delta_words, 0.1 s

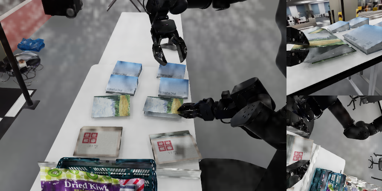R 109 423 719, 27 60 -75, -94 0 -34, 60. L 172 708 762, -78 47 41, 35 88 -33, 11. Camera 764, 0 63 78, 100 0 0

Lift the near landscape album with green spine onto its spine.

R right 0 open 1 L right 3 up 11 near 5 tipaway 4 ccw 2 tipright 1 close 11
